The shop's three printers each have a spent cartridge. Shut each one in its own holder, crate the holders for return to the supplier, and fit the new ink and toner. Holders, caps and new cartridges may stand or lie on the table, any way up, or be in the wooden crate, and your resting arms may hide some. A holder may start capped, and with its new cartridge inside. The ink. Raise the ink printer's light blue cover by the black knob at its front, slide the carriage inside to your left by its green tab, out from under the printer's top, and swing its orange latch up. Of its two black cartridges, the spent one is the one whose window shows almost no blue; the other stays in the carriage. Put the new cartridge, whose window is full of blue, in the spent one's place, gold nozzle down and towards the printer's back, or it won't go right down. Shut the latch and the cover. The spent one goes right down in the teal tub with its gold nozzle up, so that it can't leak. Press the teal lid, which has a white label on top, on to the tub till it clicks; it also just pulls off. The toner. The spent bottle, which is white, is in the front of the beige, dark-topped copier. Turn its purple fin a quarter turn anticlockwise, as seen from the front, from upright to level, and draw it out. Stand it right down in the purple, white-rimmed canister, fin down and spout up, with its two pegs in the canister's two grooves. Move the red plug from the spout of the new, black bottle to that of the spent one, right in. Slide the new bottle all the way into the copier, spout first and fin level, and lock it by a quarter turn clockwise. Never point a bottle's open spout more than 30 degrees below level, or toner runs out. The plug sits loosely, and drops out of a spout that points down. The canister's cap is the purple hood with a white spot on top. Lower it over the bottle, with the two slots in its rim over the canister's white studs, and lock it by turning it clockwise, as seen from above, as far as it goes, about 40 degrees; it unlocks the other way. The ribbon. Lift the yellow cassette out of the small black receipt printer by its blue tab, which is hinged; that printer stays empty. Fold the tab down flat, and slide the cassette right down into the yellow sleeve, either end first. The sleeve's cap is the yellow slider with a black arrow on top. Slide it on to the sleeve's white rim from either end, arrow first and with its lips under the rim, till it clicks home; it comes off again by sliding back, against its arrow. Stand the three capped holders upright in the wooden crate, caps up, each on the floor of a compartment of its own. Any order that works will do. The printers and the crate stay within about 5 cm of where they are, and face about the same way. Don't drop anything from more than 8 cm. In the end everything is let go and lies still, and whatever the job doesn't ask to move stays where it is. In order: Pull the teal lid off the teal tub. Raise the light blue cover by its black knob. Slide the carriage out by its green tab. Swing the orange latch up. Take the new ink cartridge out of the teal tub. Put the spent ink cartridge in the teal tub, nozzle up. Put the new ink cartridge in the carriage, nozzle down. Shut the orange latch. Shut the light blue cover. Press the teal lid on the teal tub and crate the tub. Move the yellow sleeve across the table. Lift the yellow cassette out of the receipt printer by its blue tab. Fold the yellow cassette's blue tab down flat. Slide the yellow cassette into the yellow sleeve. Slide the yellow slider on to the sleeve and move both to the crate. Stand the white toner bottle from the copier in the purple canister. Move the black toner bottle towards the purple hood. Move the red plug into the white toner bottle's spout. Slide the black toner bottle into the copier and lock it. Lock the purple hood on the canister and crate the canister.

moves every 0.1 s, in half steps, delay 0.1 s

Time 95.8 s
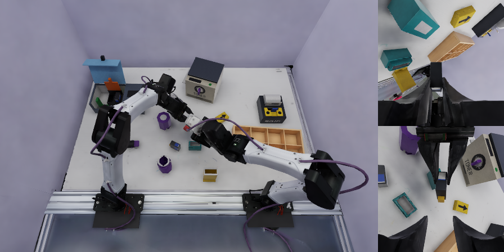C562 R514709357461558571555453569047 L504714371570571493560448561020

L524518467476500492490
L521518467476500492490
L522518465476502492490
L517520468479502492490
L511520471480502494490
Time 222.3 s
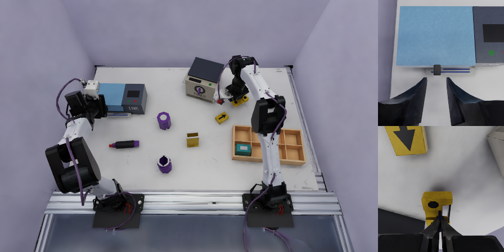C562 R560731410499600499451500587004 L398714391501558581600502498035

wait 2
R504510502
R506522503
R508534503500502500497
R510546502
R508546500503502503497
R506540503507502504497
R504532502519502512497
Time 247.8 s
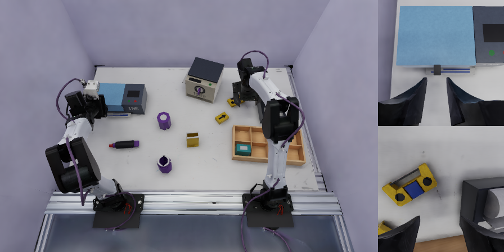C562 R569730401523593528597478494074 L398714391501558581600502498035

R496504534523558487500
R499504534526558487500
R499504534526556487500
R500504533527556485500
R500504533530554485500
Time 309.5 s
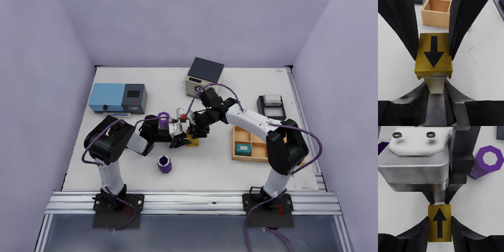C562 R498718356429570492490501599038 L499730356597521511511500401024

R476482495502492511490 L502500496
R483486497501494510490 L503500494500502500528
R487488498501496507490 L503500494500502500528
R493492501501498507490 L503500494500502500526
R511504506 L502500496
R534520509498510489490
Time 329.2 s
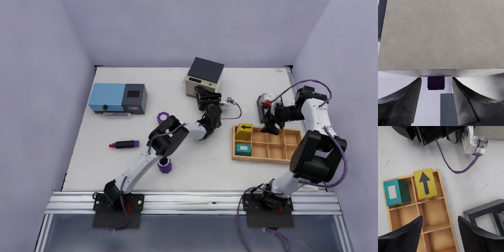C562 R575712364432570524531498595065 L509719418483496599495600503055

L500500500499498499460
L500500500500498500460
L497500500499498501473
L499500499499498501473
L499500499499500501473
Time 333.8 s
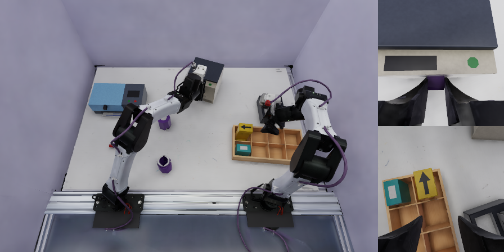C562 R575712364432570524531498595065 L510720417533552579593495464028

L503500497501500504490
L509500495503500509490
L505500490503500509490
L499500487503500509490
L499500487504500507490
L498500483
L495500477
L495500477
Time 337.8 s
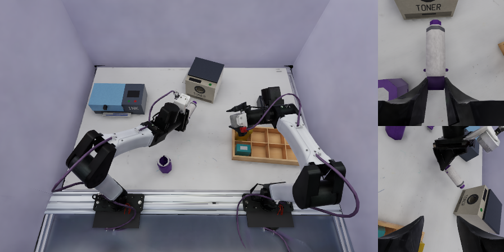C562 R533697362415550515479441578060 L492718375546555570587490451028

R422490516555464509500 L506442445498552460490
R422494513555464509500 L506442439498556460490
R420494512555464509500 L503444436497556462490
R423498512549466509500 L503446436497556465490
R432502509545470507500 L503452439497552467490
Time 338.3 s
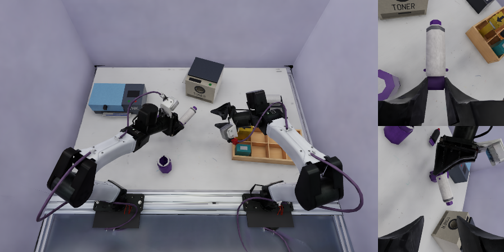C562 R518695361410543508467422552060 L489710365572546553568472432028

R443502510539474507500 L503462442497546473490
R464504509530484505500 L502472449495540477490
R480504511520490503500 L501476458496534481490
R493506510511496503500 L501478466496528484490
R495508510507498502500 L498482472498524486490
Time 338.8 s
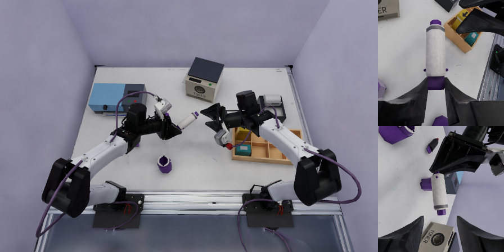C562 R510694361408539503464413534060 L488704356586536536548463421028

R497510508 L498484474498520489490
R498512507 L496486479498518489490
R498512504 L498486480498518489490
R500508503 L496486484498516489490
L498490489497512491490
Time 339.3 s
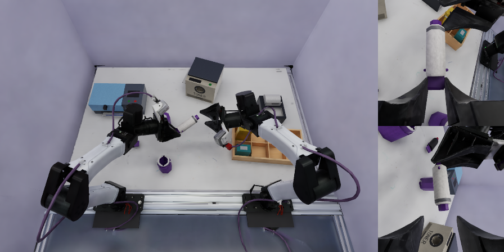C562 R509695362408539503464412532060 L487702352591532528539460417028

L499492493499510493490
L499494496499508496490
L499496499499506496490
L500496500499506496490
L499494501499504496490
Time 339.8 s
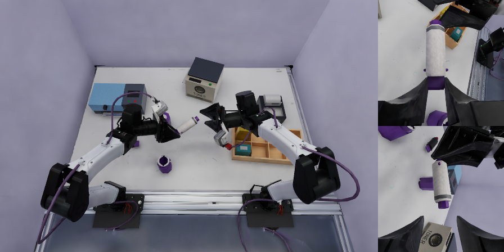C562 R509695362408539503464412531060 L487701350592530525536458417028

L500496503
L501496504
L503498503
L503498506
L503496506
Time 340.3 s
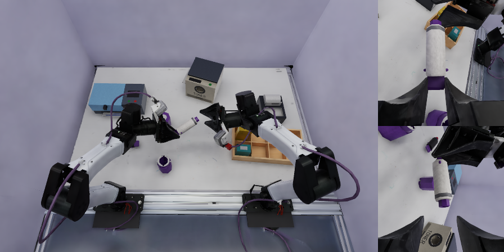C562 R509695362408539503464412531060 L487701350593529523534457416028

L501496507
L501492507
L501492507
L501494504
L501494504
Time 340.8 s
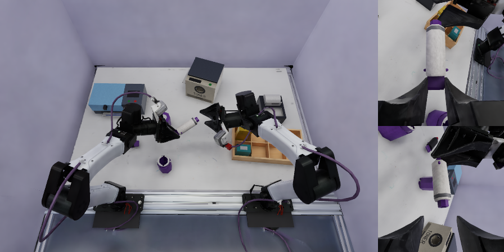C562 R509695362408539503464412531060 L487701350593529522534457416028

L501494504
L500496503
L500496503
L500496503
L500496503
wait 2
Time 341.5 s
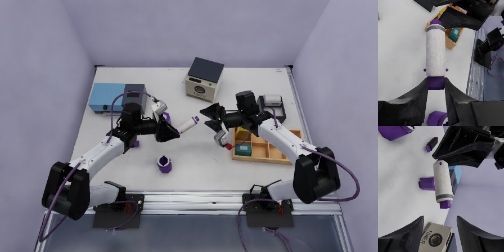C562 R509695362408539503464412531060 L487701351593529523534457416028

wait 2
R493498501502500496500
R489496502504498493500
R487494504504498493500
R484488509509500489500
R484480518513502488500
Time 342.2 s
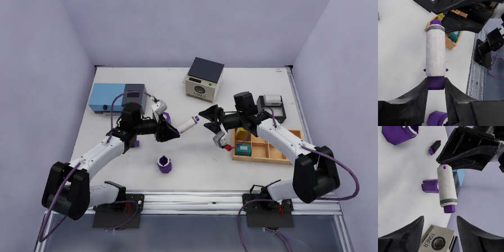C562 R508697360409540501462414533060 L487700351593529523534458416028

R482474519516502488500
R487478521514502489500
R494484520513502490500
R498486518510504493500
R498486516511504495500
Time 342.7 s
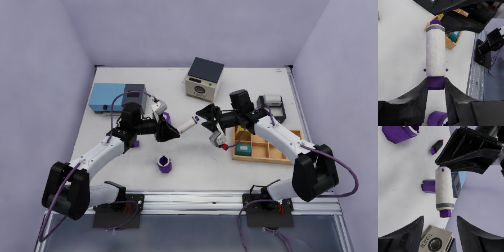C562 R506696361411545501458415530060 L487700351593529523534458416028

R498482516511502498500
R498482516511502498500
R497482514510502499500
R497486511507502499500
R498496504
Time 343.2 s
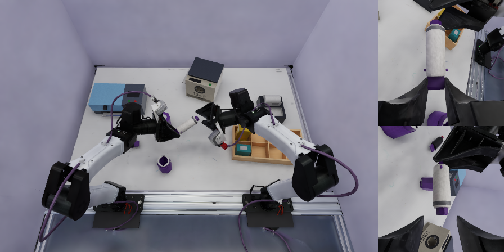C562 R506694362411546503456414528060 L487701351593529523534458416028

hold
hold
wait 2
R494500500
R489504500
R484506501
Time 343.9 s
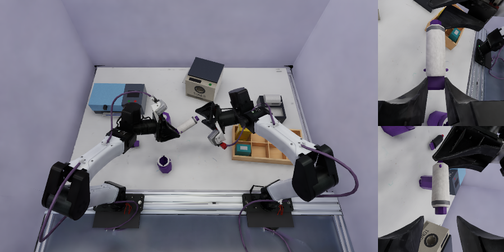C562 R505694362412547504456414527060 L487701351593529523534458416028

R481508504
R481510507
R483510508
R483510508500502503500
R483510508
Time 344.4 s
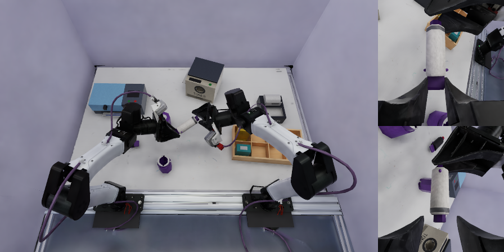C562 R502695362412547503455414526060 L487701351593529523534457416028

R481512507
R481514504
R487512504
R489514505
R489516505499504501500
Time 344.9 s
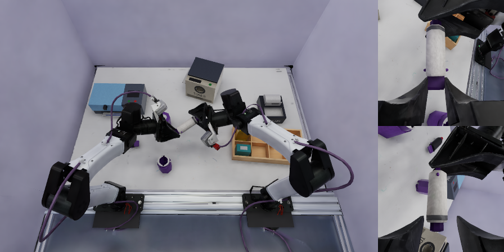C562 R499696363411546503456414524060 L487701351593529523534457416028

R484518504
R483518502
R484520501
R490520501
R496518501
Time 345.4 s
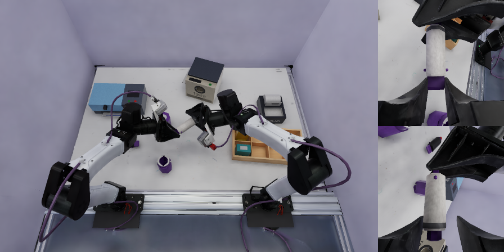C562 R496697363411546503456413524060 L487701351593529523534457416028

R501516501
R503516500
R503518500
R501516499
R501512499
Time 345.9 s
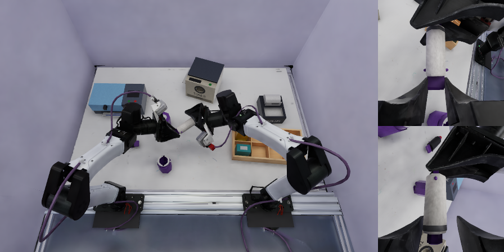C562 R495698363411546504457413524060 L487701351593529523534457416028

R500504500
hold
hold
hold
hold
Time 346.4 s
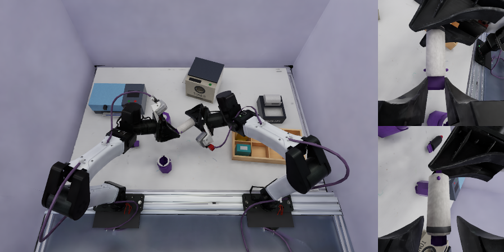C562 R496699364411546504457414526060 L487701351593529523534457416028

R501500499501500499460
R501500499501500499460
R501500499501500499460
R500500497500500500470
R500500497500500500470
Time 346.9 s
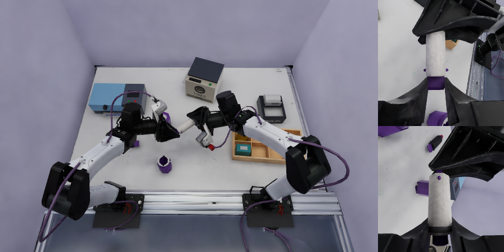C562 R496699364411546504457414526031 L487701351593529523534457416028

R500500497500500500470
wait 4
L500500500503500500528
L500500500503500500528
L500500500503500500526
R501494501
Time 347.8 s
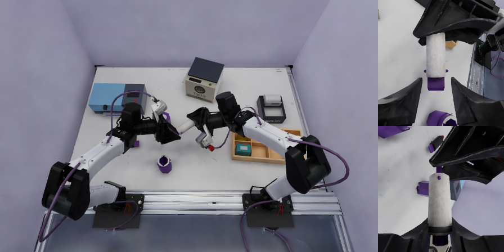C562 R495700363412547504456414527031 L487701351593529523534457416053

R501492504
R500492503
R501492504
R501492504
R500492503
R499492501
R499492501
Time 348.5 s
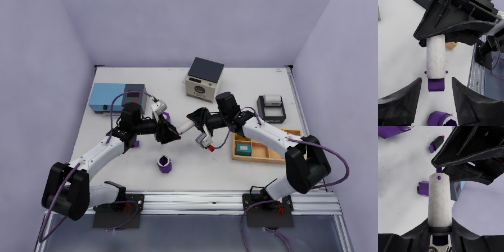C562 R495700363412547504456414526031 L487700351593529523534458416055

R499492501
R499492501
R499492501
R499490501
R499492501
R497494500
R499496499
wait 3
